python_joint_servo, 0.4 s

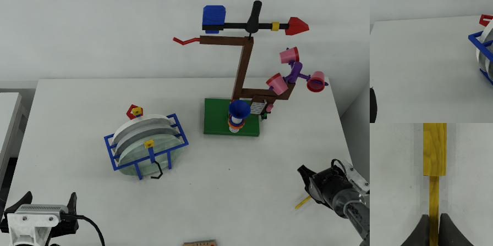R joints 0 88 -37 -25 32 75, 268 -350 46, 21 -25 -95, -82 -57 -4, 6. L joints -5 19 -18 4 26 -6, 199 292 217, 92 0 -40, -2 -100 -4, 88. Camera -12 5 912, 50 0 -87, 0 -100 0
right.servo_j([-0.001, 1.539, -0.644, -0.444, 0.565, 1.313])
right.gripper.move(0.006)
left.servo_j([-0.086, 0.340, -0.320, 0.070, 0.456, -0.098])
left.gripper.move(0.088)

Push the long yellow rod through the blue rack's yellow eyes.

right.servo_j([0.114, 1.327, -0.565, -0.473, 0.456, 1.263])
right.gripper.move(0.000)
left.servo_j([-0.165, 0.609, -0.506, -0.118, 0.523, -0.049])
left.gripper.move(0.077)
